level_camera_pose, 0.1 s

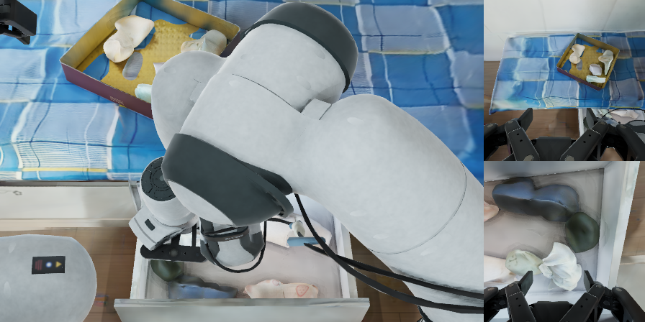R -106 1014 529, 2 96 26, -100 0 8, 85. L -332 508 552, 1 88 48, 100 0 -2, 89. Camera 851, 0 82 57, 100 0 0
R473754382502596526400500508085 L417627388501588548600500498089

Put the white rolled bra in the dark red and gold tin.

R473754383502596526400500508085
